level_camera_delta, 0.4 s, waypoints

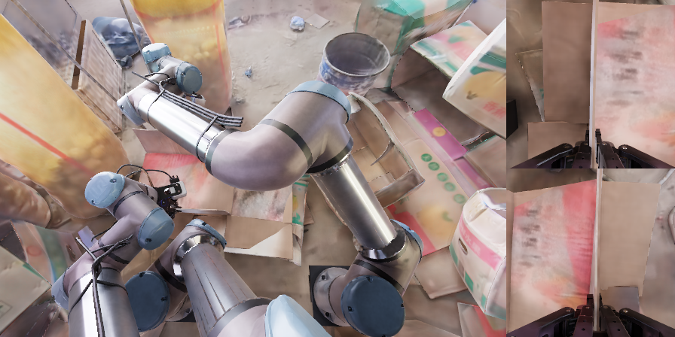R -267 681 470, 6 96 -27, 3 27 96, 5. L -277 707 180, 15 98 11, 7 -12 99, 5. Camera 941, -2 90 43, 100 2 0

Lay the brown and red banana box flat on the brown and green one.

R499508499500500500495 L500507500500500500495
